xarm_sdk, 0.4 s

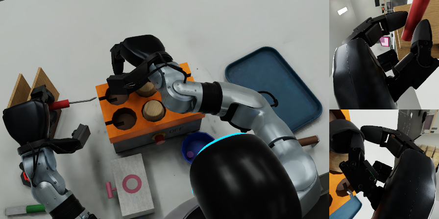R 391 44 163, 13 33 -93, 95 21 21, 2, tips 14 83 127, 15 87 126, -36 41 63. L 386 217 145, 59 -25 -76, -74 20 -64, 16, tips 5 -77 128, 5 -96 128, -41 -45 60. Camera -69 135 950, 40 -17 -90, -39 -92 0
right.set_servo_cartesian([390.6, 44.3, 163.2, 167.4, -16.9, 106.3])
right.set_gripper_position(14)
right.move_thumb(13.7, 83.2, 126.8)
right.move_index(14.8, 87.4, 126.3)
right.move_middle(-35.8, 40.8, 62.6)
left.set_servo_cartesian([386.1, 216.6, 144.6, -140.0, -3.6, -108.3])
left.set_gripper_position(145)
left.move_thumb(5.0, -76.8, 127.7)
left.move_index(5.1, -96.3, 128.3)
left.move_middle(-40.5, -44.5, 59.8)

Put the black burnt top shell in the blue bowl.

right.set_servo_cartesian([325.3, 45.1, 173.8, 157.3, -13.5, 127.4])
right.set_gripper_position(0)
right.move_index(14.8, 87.7, 126.5)
left.set_servo_cartesian([355.1, 219.6, 203.4, -153.2, -11.9, -93.5])
left.set_gripper_position(0)
left.move_thumb(5.0, -76.9, 127.7)
left.move_index(5.1, -96.5, 128.4)
